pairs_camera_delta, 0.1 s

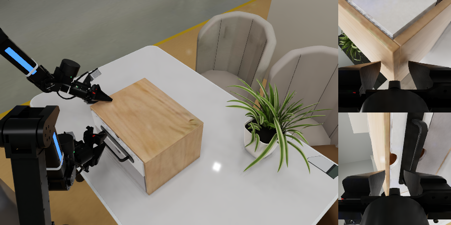R -221 95 976, 46 -34 82, -22 85 48, 37. L -241 -46 1123, 86 34 38, -44 13 89, 51. Camera 956, -1 -71 -71

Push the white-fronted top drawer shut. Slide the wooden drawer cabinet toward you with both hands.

R: position x=-10 y=+9 z=-3 rotation rx=-0.4 ry=-4.7 rz=+0.7 grip=+1 | L: position x=-7 y=+8 z=+5 rotation rx=-1.5 ry=-1.8 rz=+1.1 grip=-1
